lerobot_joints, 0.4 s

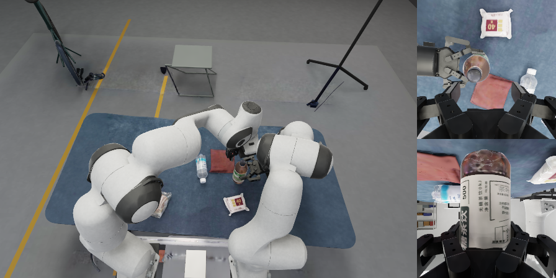R joints -6 32 -20 -127 58 84 -31, 394 -222 110, -16 95 -26, -99 -16 0, 63. L joints -28 10 -21 -110 2 120 68, 393 -198 269, -2 -2 -100, -29 96 -1, 74. Camera -115 -35 1162, 56 -2 -83, 1 -100 3
{"right_j1.pos": -6.5, "right_j2.pos": 31.6, "right_j3.pos": -19.8, "right_j4.pos": -127.4, "right_j5.pos": 58.1, "right_j6.pos": 84.2, "right_j7.pos": -31.2, "right_grip.pos": 74, "left_j1.pos": -28.3, "left_j2.pos": 10.2, "left_j3.pos": -21.1, "left_j4.pos": -110.3, "left_j5.pos": 2.4, "left_j6.pos": 119.8, "left_j7.pos": 67.8, "left_grip.pos": 87}

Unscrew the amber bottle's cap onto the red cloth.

{"right_j1.pos": -6.6, "right_j2.pos": 33.2, "right_j3.pos": -19.3, "right_j4.pos": -128.0, "right_j5.pos": 58.7, "right_j6.pos": 84.9, "right_j7.pos": -33.1, "right_grip.pos": 35, "left_j1.pos": -31.0, "left_j2.pos": 14.0, "left_j3.pos": -21.1, "left_j4.pos": -108.2, "left_j5.pos": 6.0, "left_j6.pos": 121.2, "left_j7.pos": 62.0, "left_grip.pos": 87}
